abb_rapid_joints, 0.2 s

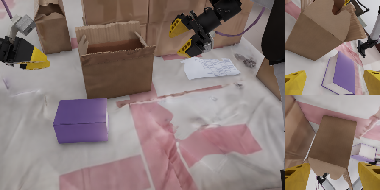R joints 8 135 128 -75 -48 78, 461 -122 148, -1 75 -66, -92 -27 -29, 67. L joints 14 122 91 -91 67 78, 354 243 147, 2 -94 -33, -68 -26 68, 81. Camera -150 0 495, 74 -3 -68, -1 -100 3
T_ROB_R: MoveAbsJ [7.8,135.2,128.1,-75.3,-48.0,77.6], vmax, fine, tool0;
T_ROB_R: g_MoveTo 67.1;
T_ROB_L: MoveAbsJ [14.2,122.0,90.9,-90.9,67.1,77.5], vmax, fine, tool0;
T_ROB_L: g_MoveTo 80.8;

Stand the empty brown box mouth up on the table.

Stop;
